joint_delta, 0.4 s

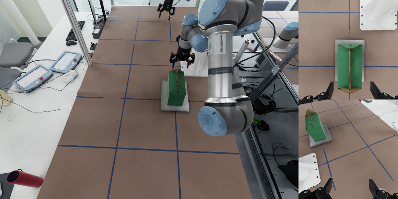R joints 32 -93 146 -69 107 14, 301 -229 330, 23 48 -85, 90 -45 -1, 88. L joints -24 -84 -159 -72 -107 18, 206 347 312, 1 0 -100, -100 2 -1, 88. Camera 378 1109 1013, 2 -58 -82, -100 -4 -1

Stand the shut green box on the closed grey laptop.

L498495498508498502500
